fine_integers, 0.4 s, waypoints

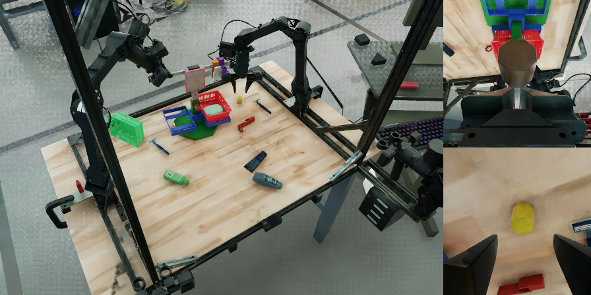R 208 -264 66, -21 17 -96, -38 -92 -8, 47. L 197 76 290, -11 -68 -72, 98 -18 2, 6. Camera -791 462 1036, 57 -36 -74, -53 -85 0
20814,-26443,6572,-29346,5645,3603,4750,19740,7557,28998,19547,16157,-7655,592

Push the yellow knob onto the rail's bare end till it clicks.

21096,-26229,5394,-29904,5541,3875,4693,19747,7561,28999,19544,16143,-7664,0
